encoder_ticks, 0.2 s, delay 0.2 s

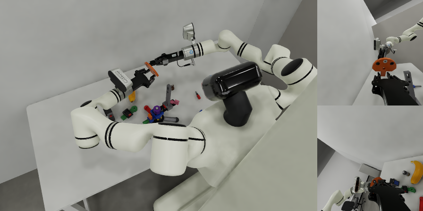R joints 42 93 -110 -67 -50 -50 -198, 444 29 321, 29 94 -18, 32 -27 -91, 6. L joints -45 -80 159 50 159 -61 147, 432 48 276, 31 -94 -16, -93 -26 -25, 30. Camera -176 348 1035, 48 -27 -83, -49 -87 0
2529,3106,792,1289,1483,1477,-205,6,1534,1136,3854,2612,3859,1351,3717,30

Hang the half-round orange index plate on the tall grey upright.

2529,3106,791,1289,1483,1477,-205,0,1533,1136,3855,2612,3858,1352,3718,0
